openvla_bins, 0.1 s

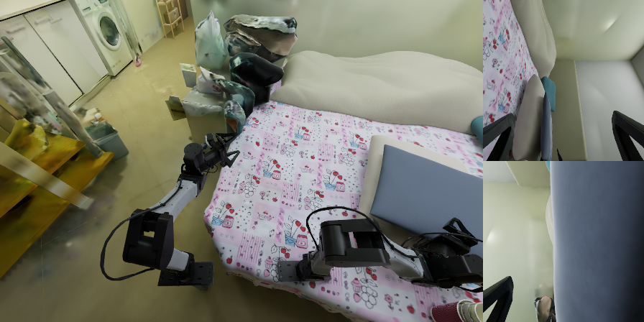R 646 220 603, 68 -49 55, -6 71 70, 98. L -24 -66 752, 80 -50 34, -6 -62 -78, 98. Camera 852, 0 -62 -78

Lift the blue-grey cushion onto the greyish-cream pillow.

128 128 128 128 128 128 255 128 128 128 128 128 128 255
